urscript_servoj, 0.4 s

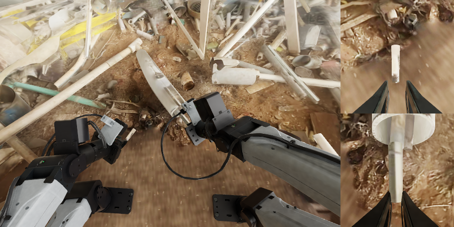R joints 33 76 35 -19 -2 -4, 250 -61 56, 40 30 -87, 61 -79 0, 16. L joints 8 42 15 -34 20 31, 188 198 42, 50 -28 -82, -48 -88 0, 25. Camera 54 2 544, 45 4 -89, 5 -100 -1
servoj([0.5684, 1.3330, 0.6188, -0.3381, -0.0378, -0.0733]) # right
rq_move(213) # right
servoj([0.1408, 0.7254, 0.2653, -0.5974, 0.3489, 0.5488]) # left
rq_move(191) # left

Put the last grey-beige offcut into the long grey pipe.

servoj([0.5763, 1.4263, 0.6441, -0.2061, -0.0422, -0.0625]) # right
rq_move(252) # right
servoj([0.1248, 0.7946, 0.2436, -0.5048, 0.3456, 0.5425]) # left
rq_move(158) # left
